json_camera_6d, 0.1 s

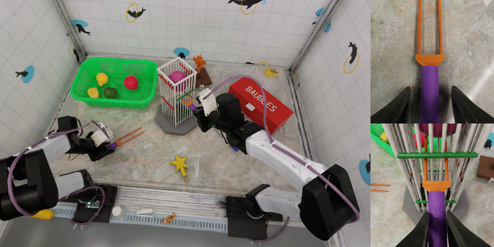R 42 -46 784, -56 -30 77, 77 -54 35, 18. L -316 98 881, 46 13 88, 59 70 -41, 41. Camera 829, 2 -52 -85
{"right": {"position": [0.042, -0.046, 0.784], "rotation": [-0.305, -0.788, -0.535, 0.768, -0.536, 0.351], "gripper": 0.018}, "left": {"position": [-0.316, 0.098, 0.881], "rotation": [0.664, -0.706, -0.248, 0.587, 0.697, -0.412], "gripper": 0.041}}

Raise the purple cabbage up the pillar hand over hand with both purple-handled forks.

{"right": {"position": [0.042, -0.046, 0.784], "rotation": [-0.305, -0.787, -0.536, 0.768, -0.536, 0.351], "gripper": 0.000}, "left": {"position": [-0.316, 0.098, 0.881], "rotation": [0.664, -0.706, -0.247, 0.587, 0.697, -0.412], "gripper": 0.035}}
